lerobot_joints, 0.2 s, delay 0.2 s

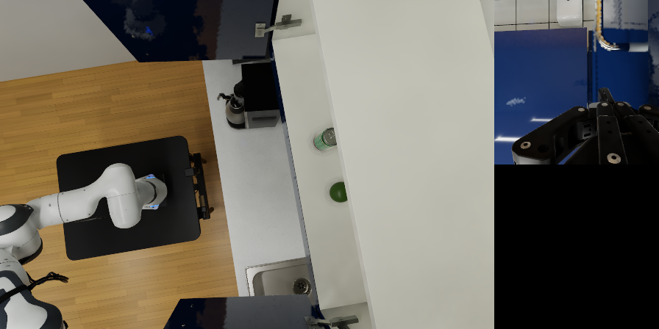R joints 4 -64 -45 -117 -4 129 -42, 240 -420 777, 93 -12 -35, 12 99 0, 0. Camera 492 -24 1394, 1 7 -100, 99 -16 0
{"j1.pos": 3.6, "j2.pos": -64.2, "j3.pos": -44.8, "j4.pos": -117.3, "j5.pos": -3.8, "j6.pos": 129.1, "j7.pos": -41.7, "grip.pos": 0}

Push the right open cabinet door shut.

{"j1.pos": -0.8, "j2.pos": -66.7, "j3.pos": -37.3, "j4.pos": -125.9, "j5.pos": -1.6, "j6.pos": 132.5, "j7.pos": -36.9, "grip.pos": 0}
